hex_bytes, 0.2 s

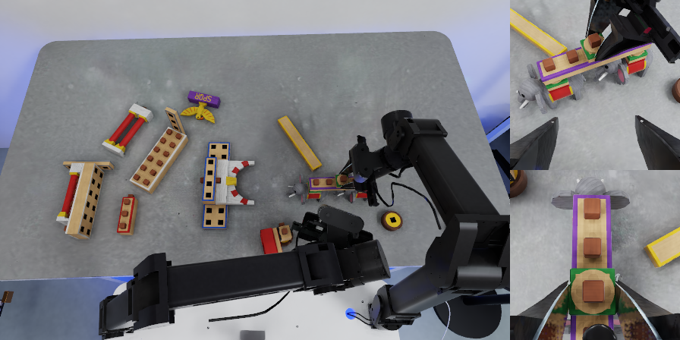R 217 744 302, -52 86 -2, -2 1 100, 31. L 173 690 186, 26 68 69, 94 -1 -34, 61. Camera 847, 0 91 41, 100 0 0

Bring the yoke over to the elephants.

7CD7F783C8107F3810FFF8008008008008008004DB
